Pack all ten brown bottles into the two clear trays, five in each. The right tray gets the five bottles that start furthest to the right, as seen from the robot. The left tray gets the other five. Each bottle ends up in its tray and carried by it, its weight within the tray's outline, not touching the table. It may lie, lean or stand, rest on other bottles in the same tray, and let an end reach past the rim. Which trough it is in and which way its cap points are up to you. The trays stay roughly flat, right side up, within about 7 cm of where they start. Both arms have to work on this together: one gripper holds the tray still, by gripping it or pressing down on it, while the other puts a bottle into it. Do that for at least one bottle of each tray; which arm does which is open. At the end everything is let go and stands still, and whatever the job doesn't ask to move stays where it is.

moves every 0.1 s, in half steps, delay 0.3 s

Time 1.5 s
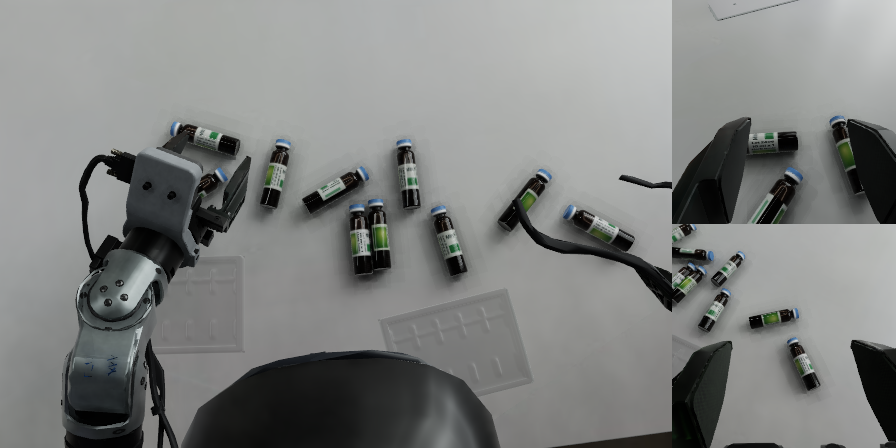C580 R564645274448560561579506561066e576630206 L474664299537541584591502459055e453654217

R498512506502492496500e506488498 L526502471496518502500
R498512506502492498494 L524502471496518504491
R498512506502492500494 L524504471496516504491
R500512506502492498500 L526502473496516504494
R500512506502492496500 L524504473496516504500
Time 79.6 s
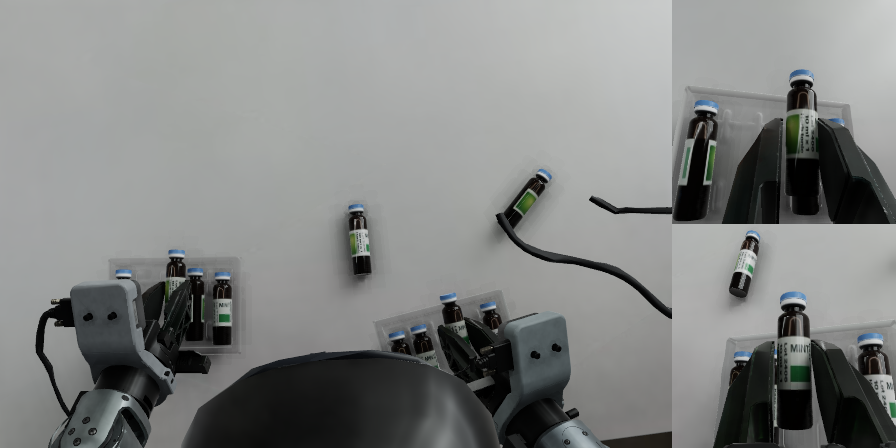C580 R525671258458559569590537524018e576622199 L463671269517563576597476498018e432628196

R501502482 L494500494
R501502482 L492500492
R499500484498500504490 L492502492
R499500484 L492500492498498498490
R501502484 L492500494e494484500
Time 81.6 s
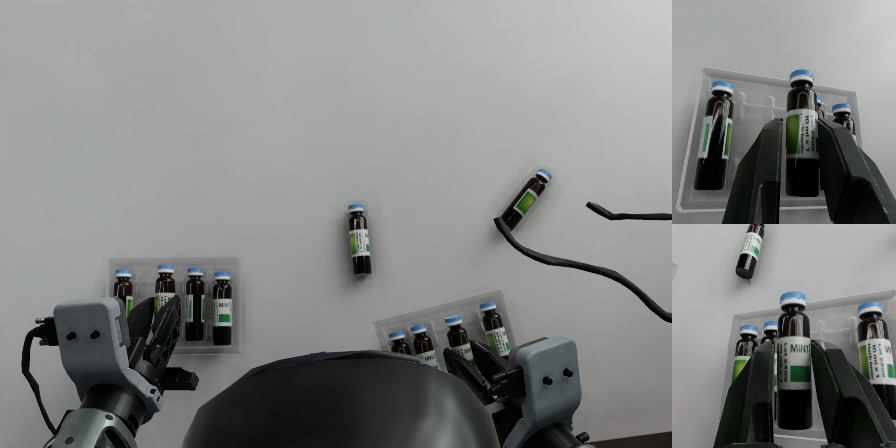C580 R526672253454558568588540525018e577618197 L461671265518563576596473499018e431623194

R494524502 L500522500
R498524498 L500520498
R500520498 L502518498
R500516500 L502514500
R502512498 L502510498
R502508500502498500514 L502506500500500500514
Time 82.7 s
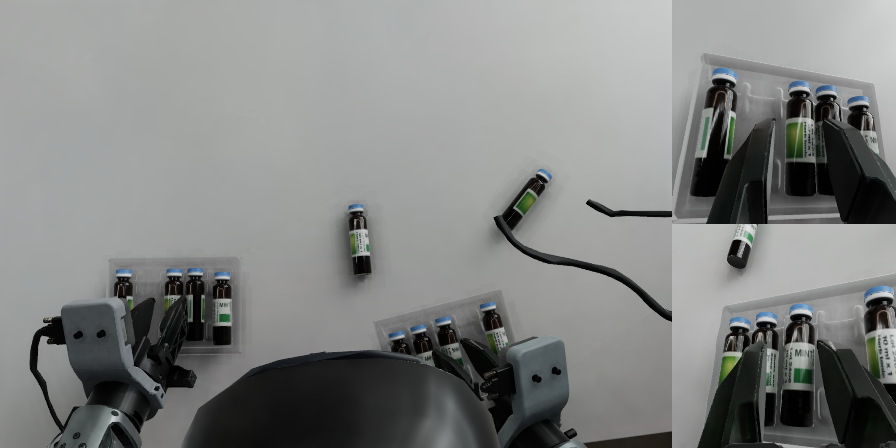C580 R525676253454557568588541525026e575622197 L460676266518563576596473499026e432626194

hold
R504490500 L500488500
R504478500 L496476500
R504468500 L494468502
R509468515500506500500 L504470506502502500500
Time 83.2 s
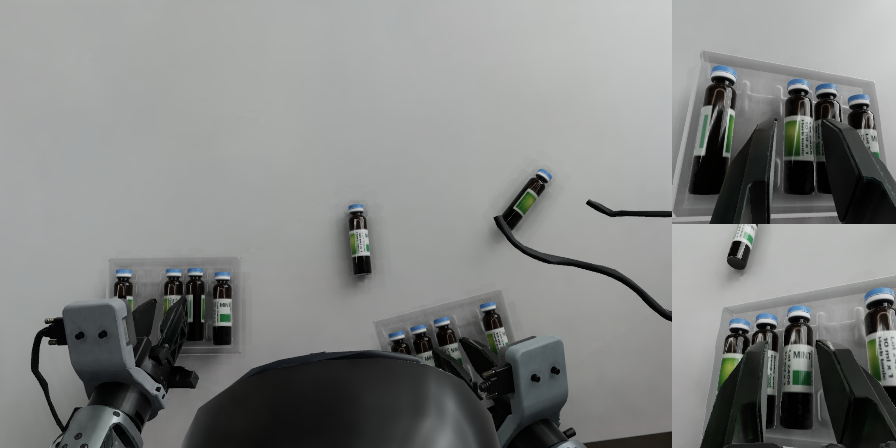C580 R525676254454557568588540525025e575622197 L461676265518563576596473499025e432626194

R513472523500510498500 L516474509502504502500
R509480521500510498500 L516484507502504504500
R511488523500510496500 L516490505500504504504
R515494527500512494500 L516498503500506504500e491502518
R516494533500514492500 L518500503500506504500e491502520
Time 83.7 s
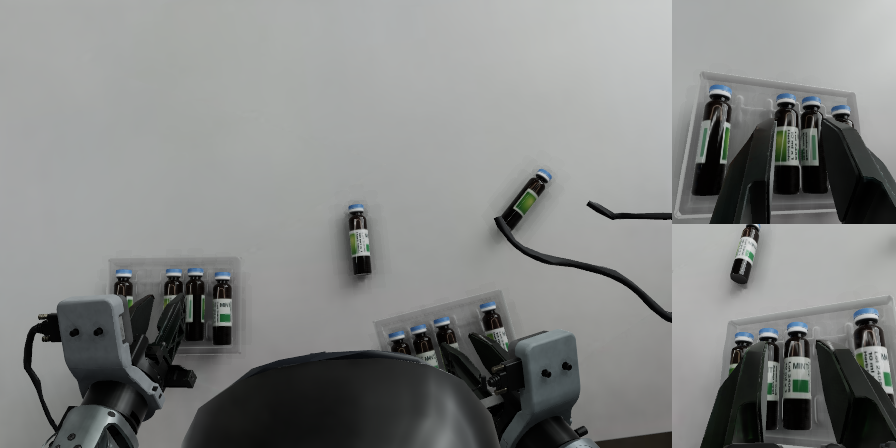C580 R527672255457559569589539523025e577619198 L461671266518562576597474498025e431623195

R516496531498514494500 L518502501
R516496531498514494505 L522500505500504504500
R518496531498516494505 L526500505500506504500
R516494533500516492500 L530502506500508506500
R518496533500516492500 L530504504498508506500
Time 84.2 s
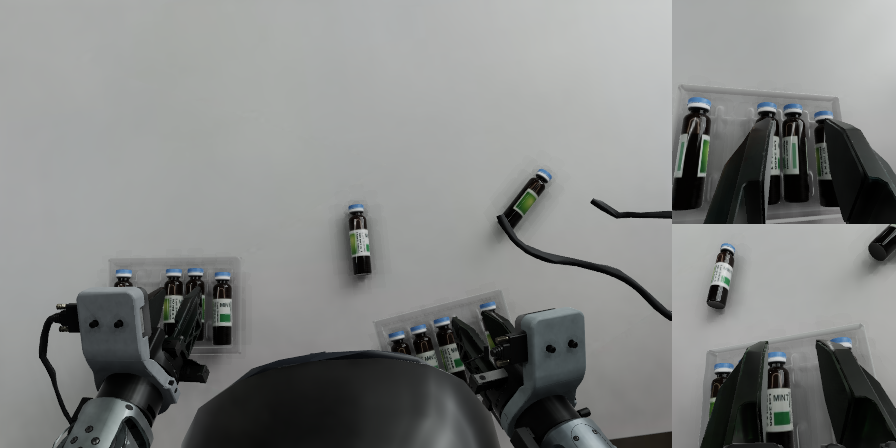C580 R529671260465561571592535516025e577621200 L465670267519563576597477495028e429624198

R518496531498516492500e503520526 L532504504498508506500
R515496525498514494500e505514524 L524504499498506504500
R513496523498512494500 L526506499498506504506
R513498523498514494500 L528504504500506506506
R515498527498514494500 L534502508500508506500
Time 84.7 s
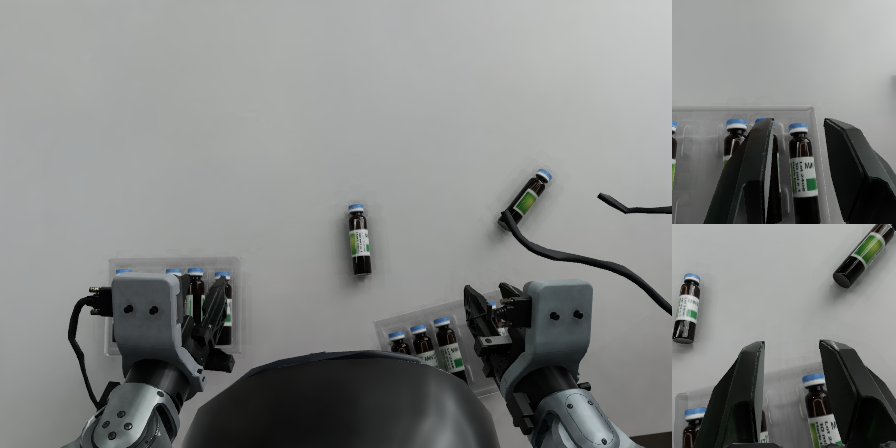C580 R533671267478563575596528504029e577626204 L471670270520562576598481489028e430630203

R514498529498516494500 L534504504498508506500e506526532
R518500529498516492500 L534506502498508506500
R517500525500514492500 L530508500498508504500
R519500523500514492500 L528508500498506504500
R519500525500514492500 L526508503498506506500
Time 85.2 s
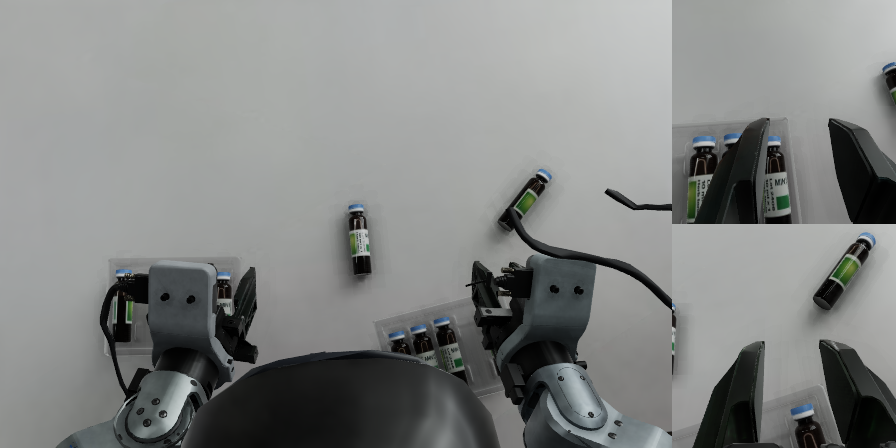C580 R536671272489565575597524494029e576630209 L477669272521562575598486485034e432637208

R519500527500514492500 L530506508498506506500
R519500527498516492500 L532508506498508508500
R519500527498516492500 L532512504498508508500
R519500527500514492500 L530512504498508506500
R519500525500514492506 L530510504498506506505
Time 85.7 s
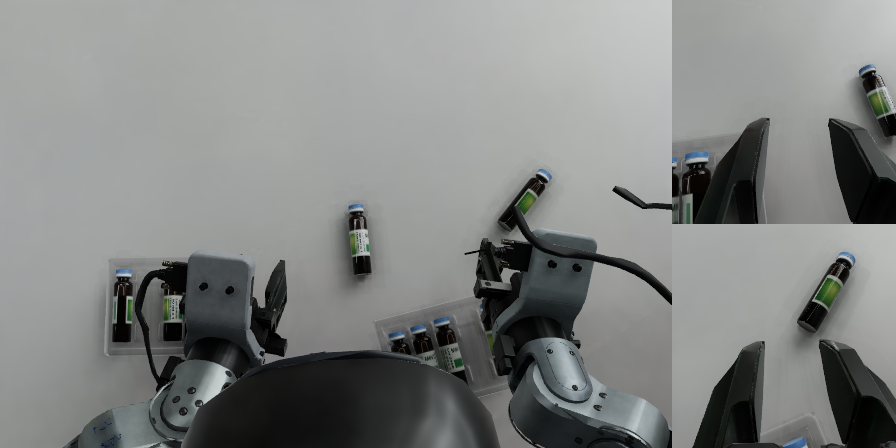C580 R538671277499566575597519484029e574635213 L484669274523562575597488480034e436642214

R519500525500516492506 L530508508498506508505
R517498525500516492500 L532508508498506508500
R519500525500514492500 L530510506498508506500
R517500523500514492500 L530510504498506506500
R515500521500514492500 L528510506498506506500
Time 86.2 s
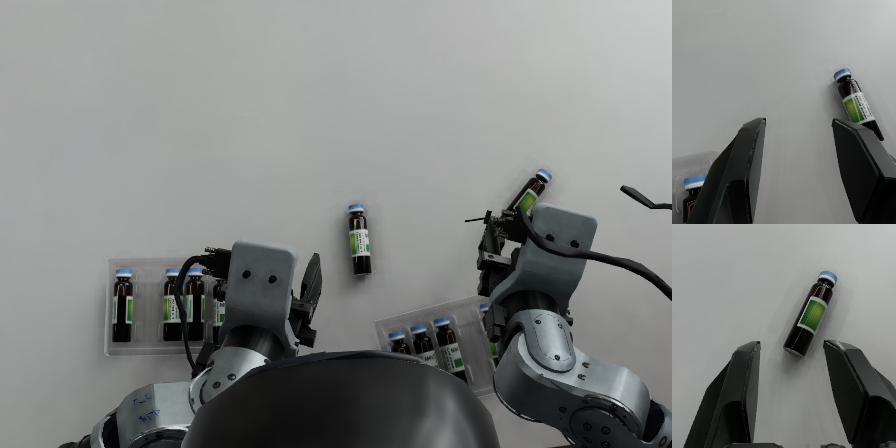C580 R541672282511566574596513474035e571639217 L491670276524563574597492475038e441647220

R513498521500512494500 L524508505500506506500e515506527
R511498517500510496500 L520508503500506506500e511502525
R509498515500508496500 L520506503
R507496514502508496500 L520504505498504502500
R507496514502508496500 L520504505
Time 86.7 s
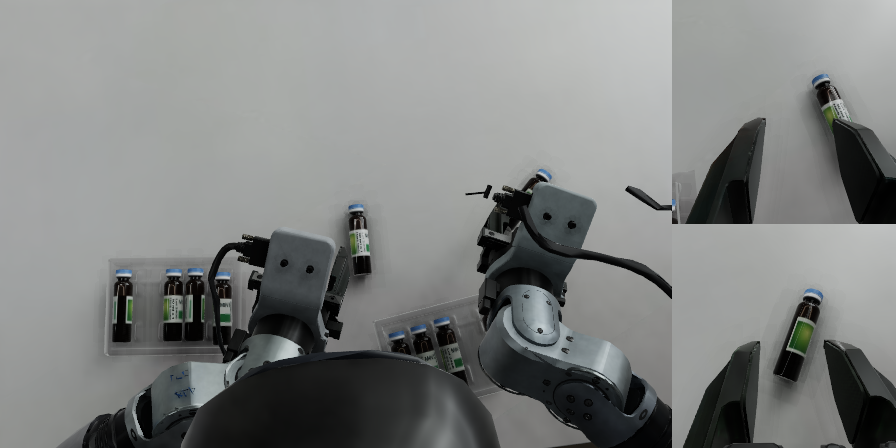C580 R543673286521566572594508465035e569642221 L497671277524564573596496471038e446650225

R505496512502508496500 L518504505
R507496512502506496500 L516504503500504502500
R507494512502506496500 L514502505
R507494512502506496500 L514502505
R505494512504504498500 L512500505500502502500
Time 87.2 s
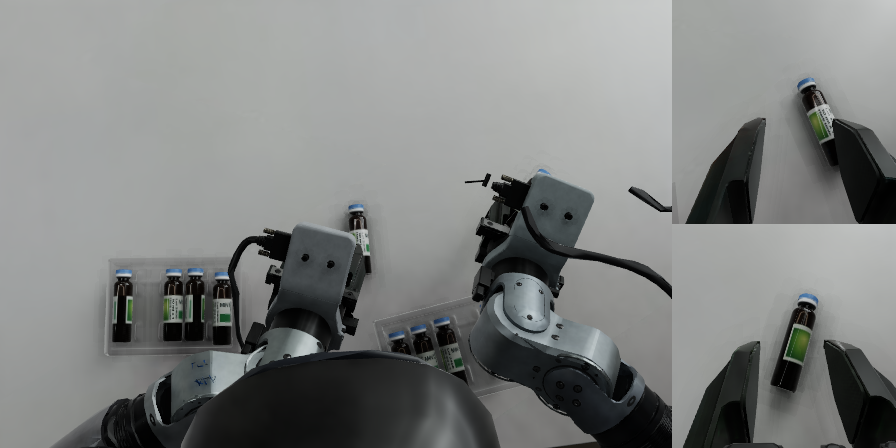C580 R544674287526566570592505460035e567644224 L500672278525564572595497469038e448651228

R505494512504504498500 L510500505
R505492512504504498500 L510502505500504504500
R503492512504504498500e484510501 L512502503
R505492512504504498500e484510501 L512502503
R509492513504506496500 L512502503
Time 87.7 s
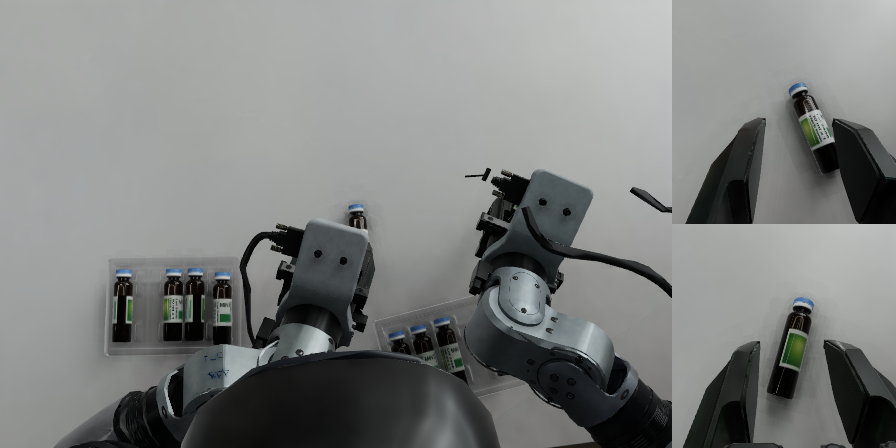C580 R545674288530566569591503458035e566644224 L502672279525564572595499468038e450651230

R511492513502506496500 L512500505
R507494512502506498500 L512500505502502502500
R507492512504506498500 L512500505
R507494512504506498500 L512500505502504502500
R507492514504504498500 L510500505
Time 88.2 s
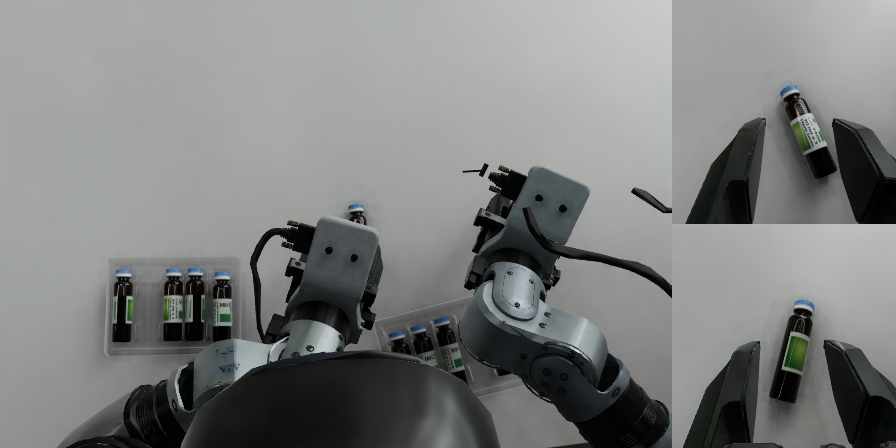C580 R545674288532566568590502456035e563646224 L504673279525565572594500467038e452652231

R505492512e486508501 L508498504
R503492510e488506499 L506498502
R505490510 L504498502
R507488510 L504498502
R506490508 L504498502
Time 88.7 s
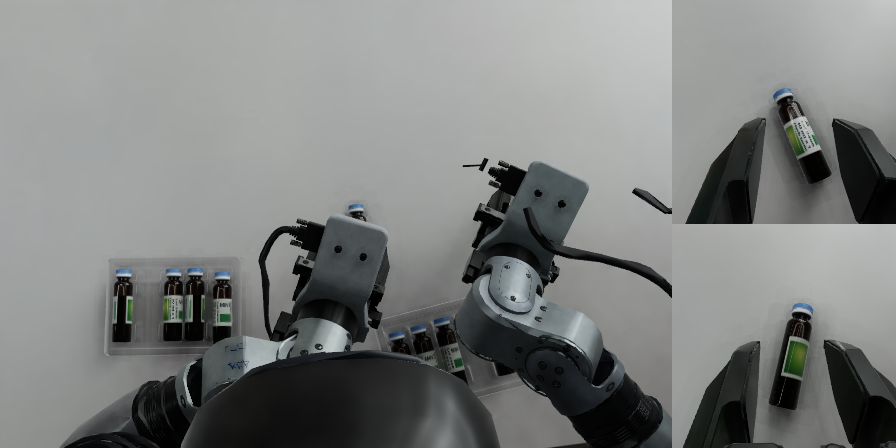C580 R546675289534566567589500454035e562647225 L505673280525565572594501466038e453652232

R502492506 L502498502
R498494506
R500496504
hold
hold
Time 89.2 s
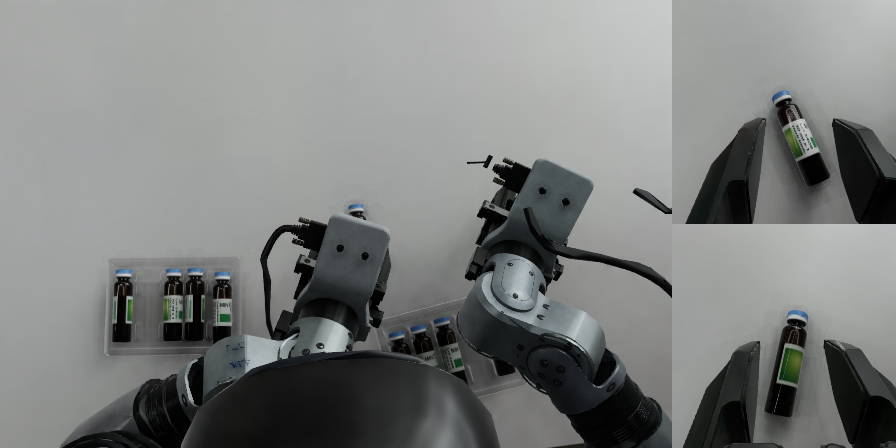C580 R547674290535565567588500453035e561647225 L506673280525565572594501466038e453652232

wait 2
R500512498 L502512502
R498522498 L504524502
R500530496498502498500 L504530504
R498534496 L502532502
R500536496 L500532502
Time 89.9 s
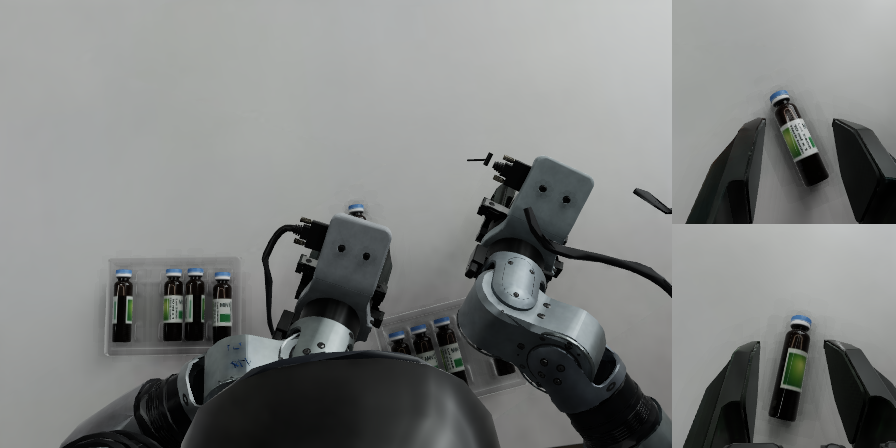C580 R547674290535564568588501453035e561647225 L506674280526565572594501465038e453652232

R500534496 L498526500
R500528496e487506487 L496522500
R500518496500500500473e489506489 L496512500500498500468
R502510496500500500473 L496508502500498502468
R502506498498500498484 L498504500500498502481
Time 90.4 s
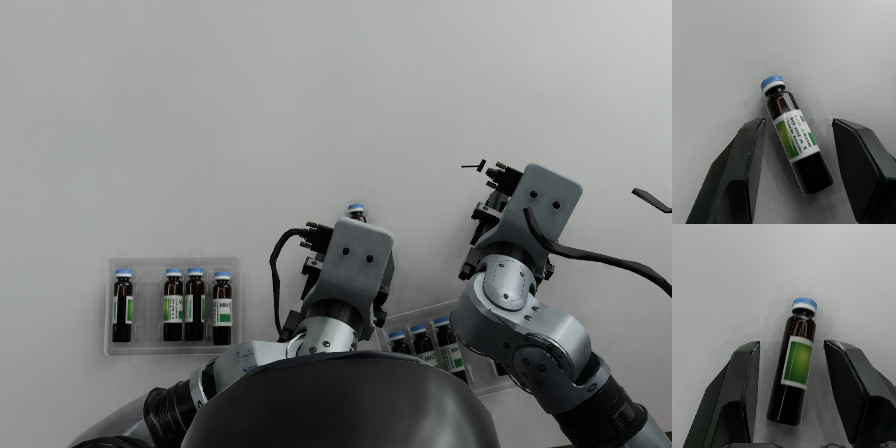C580 R546680290536564568588501453035e560648224 L507680280526565571594500465038e453653230

R502506496496500498490 L496504500500500502489
R502508494496502498490 L496504500500500502489
R502506496498500500490 L496502500500500502489
R500494496 L498490500
R500482496 L498478500
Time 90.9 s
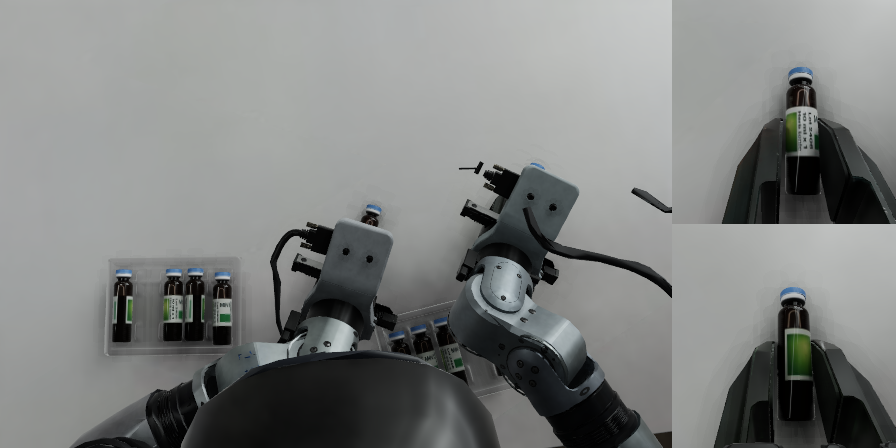C580 R546681291535564569588502453018e558648222 L507681280526565572594501466018e454653230

R500470496 L498468500
R500462500 L502460502
R498470502 L504470500
R492472498502494504490 L496474498
R491472489502486506490 L486476497500498496490
R491472485504484508490e513492479 L484474497
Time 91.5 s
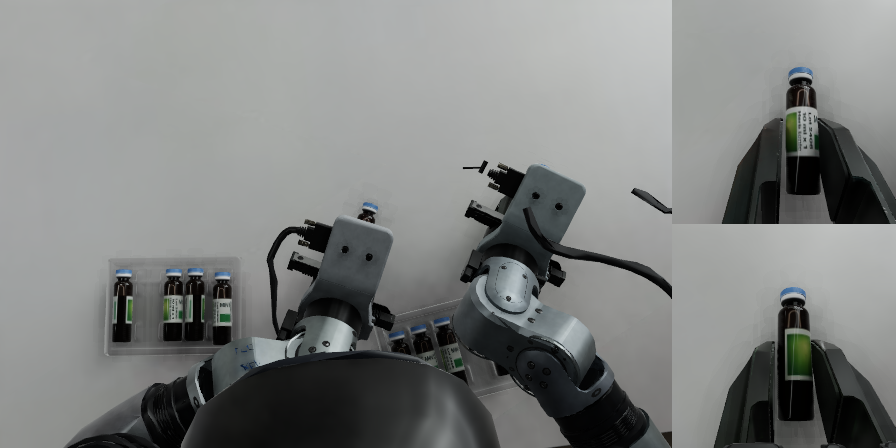C580 R547678290536565567588500453018e559648222 L506677280524566571594503466018e453652231

R489480485504486508490e505494476 L478482495500496496490
R488484491504490508490 L474488493
R490486491504490504490 L468492492502496498490
R492488492504490504490 L470488494504496496490
R491490489502490506490 L470488494504496494490
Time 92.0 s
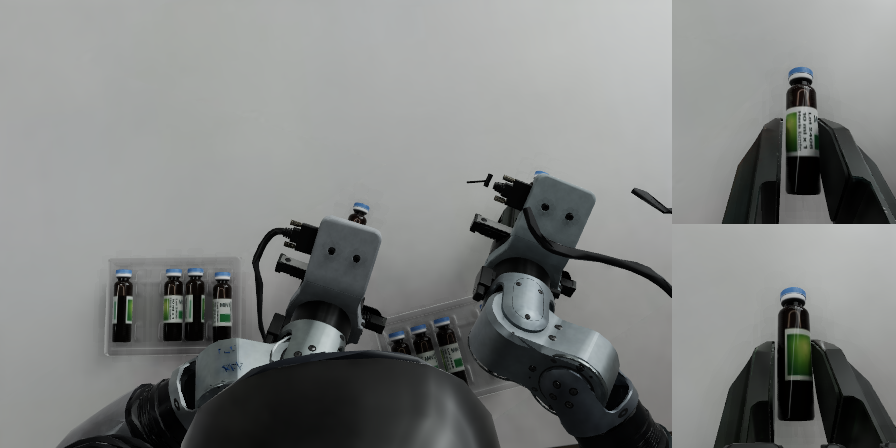C580 R546674287529566569591502459018e562647220 L504674279525565572594502466018e452652231

R489492489502490506490 L470486496504494496490
R491492489502492506490 L470486496504494496490
R491492489502492504490 L472486496504496496490
R491492489504492506490 L468488494504496496490
R491492489504492506490 L468486496504494496490
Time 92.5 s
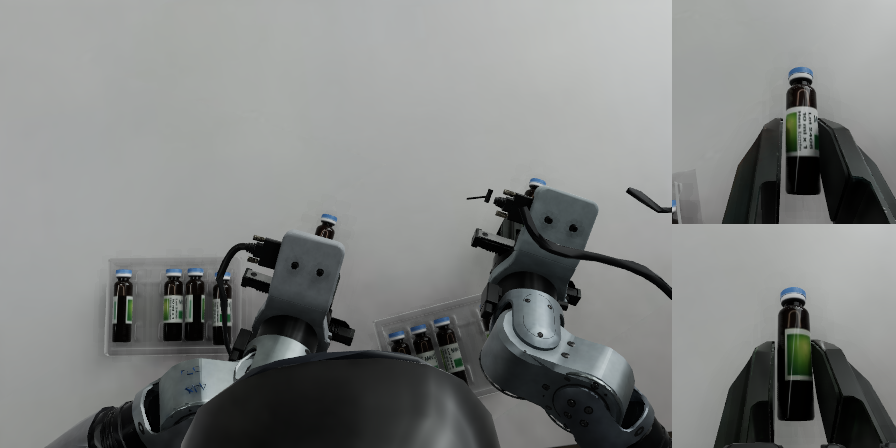C580 R544673284523566572594505466018e564645217 L496674277522566572595502469018e446650227

R491492489504492506490 L468486496504494496490
R492490492504492504490 L468486496506494496490
R492490492504492504490 L470488496506494496490
R491490489504492504490 L470486498506494496490
R491490489504492506490 L470486498506494496490
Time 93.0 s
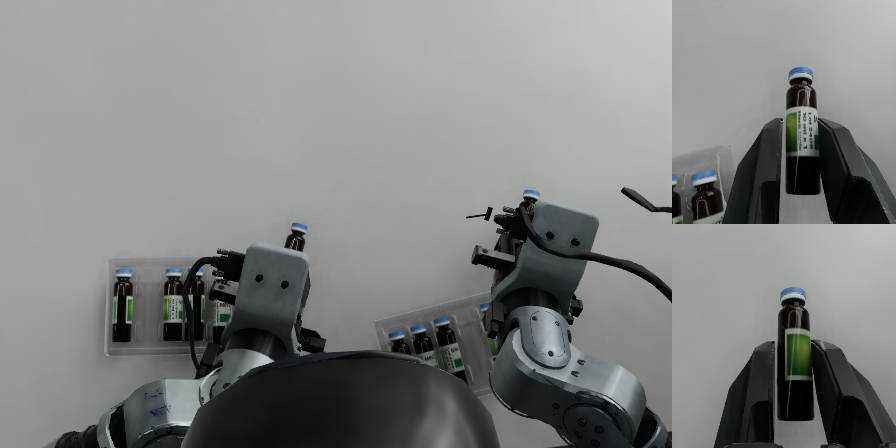C580 R543672281516566573596507472018e566643213 L489673274520565573596502472018e439646221

R491490487502492506490 L468488498504494498490
R491492487502492506490 L468486498506494498490
R491490487504492506490 L468486498506496498490
R491492485504492506490e519480489 L466486496506496496490
R492490494504494502490e516484497 L480486501506496496490
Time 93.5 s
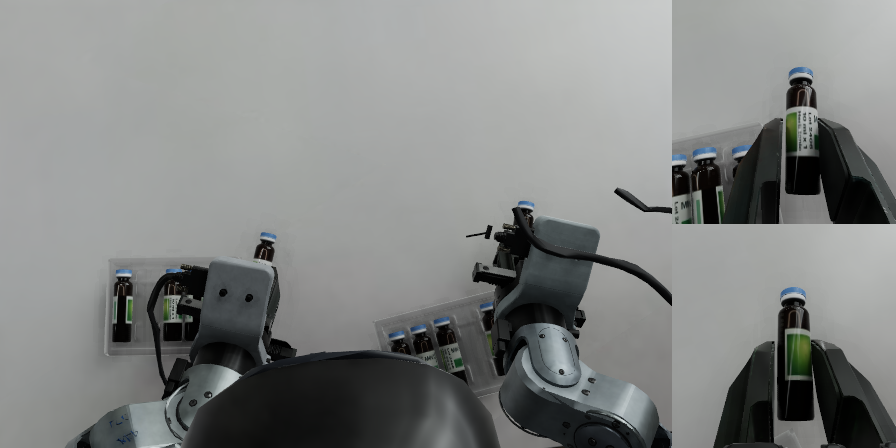C580 R542672278510566574597510478018e568640211 L482672272518565574597502476018e434641216

R488492491504492504490 L480486503506494496490
R487494485502492506490 L478486501506494496490
R489492481502490506490 L466488496506494498490e479458487
R487492483504490506490 L466488498506494498490e479456489
R487492483504490506490 L468486500508494498490
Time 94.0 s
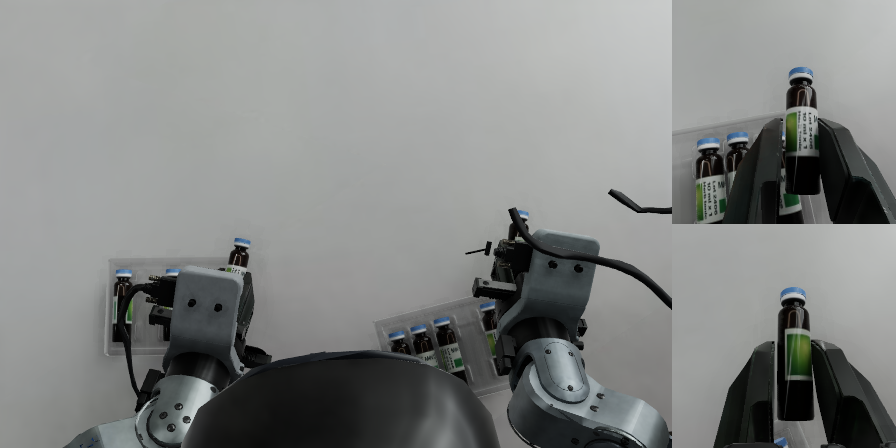C580 R541671276504566575598512484018e571637209 L476672271516564576598501479018e430635212

R491492489504494506490 L480490501504496498490
R489490487502492506490 L476490501506496500490
R487492483502490506490e516474493 L472492500506494498490
R487492477504488506490e519468489 L464494496506492500490
R485492475504488508490 L464490500508492500490
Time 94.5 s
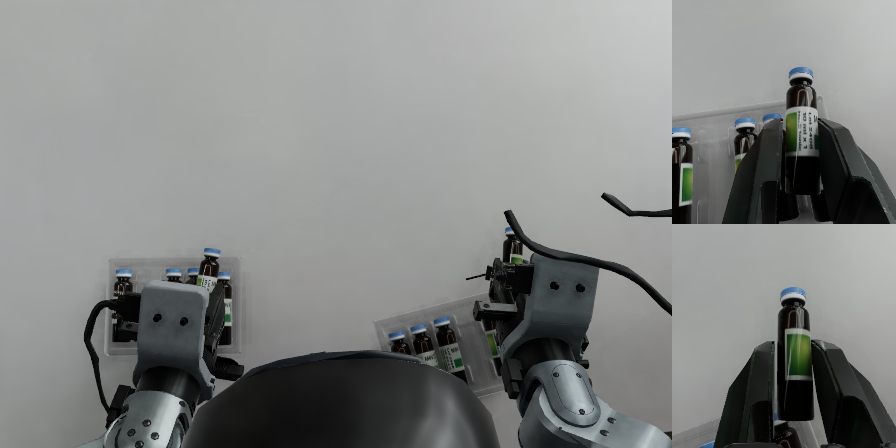C580 R539671272498566575598514490018e572634205 L470671269514563577598501482018e427628209

R487492483504492508490 L474488503506496500490
R485492483504490508490 L474490503506494500490
R483492477502488508490 L474490501506494498490
R484494471502486508490 L470494496506492498490
R483492479504488508490 L474492501506494500490
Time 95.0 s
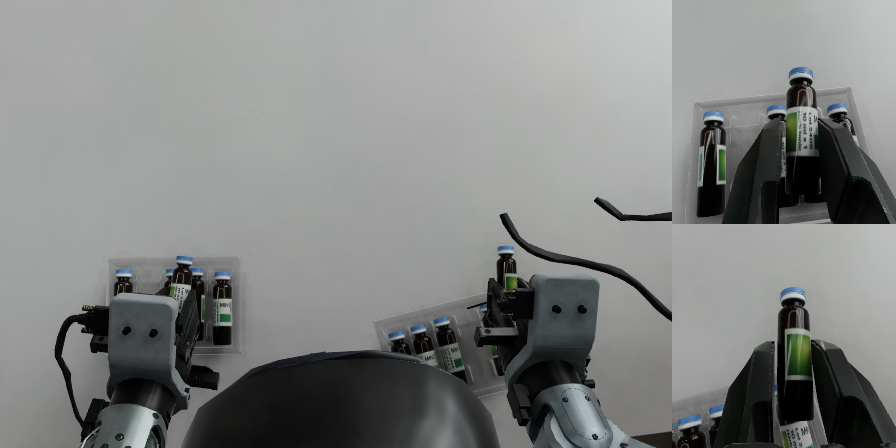C580 R538671268490565575598517498018e575628203 L464671267511562578599501486018e425622206

R485492481504488506490 L478492505506494500490e496482508
R487496481502490506490e510476501 L482492503506496502490e496484508
R489498477500490504490e512476501 L484496499504494500490
R489498479500492506490 L486498497502494500490
R491498479500494506490 L488498499
